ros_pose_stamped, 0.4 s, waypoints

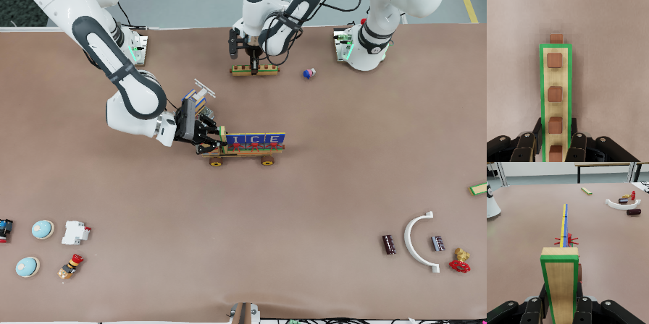R 455 -50 170, -2 86 -50, 100 2 0, 32. L 62 56 25, 0 0 -100, -100 -2 0, 32. Camera 861 37 1038, -35 -2 -94, -1 100 -2
right_pose: {position: {x: 0.4555, y: -0.0495, z: 0.1700}, orientation: {x: -0.608, y: -0.619, z: -0.347, w: 0.357}}
right_gripper: {position: 0.0320}
left_pose: {position: {x: 0.0621, y: 0.0555, z: 0.0249}, orientation: {x: -0.713, y: 0.701, z: -0.001, w: 0.001}}
left_gripper: {position: 0.0323}

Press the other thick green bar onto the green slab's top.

right_pose: {position: {x: 0.4545, y: -0.0502, z: 0.1699}, orientation: {x: -0.608, y: -0.619, z: -0.346, w: 0.356}}
right_gripper: {position: 0.0000}
left_pose: {position: {x: 0.0620, y: 0.0555, z: 0.0492}, orientation: {x: -0.714, y: 0.700, z: 0.001, w: 0.000}}
left_gripper: {position: 0.0000}
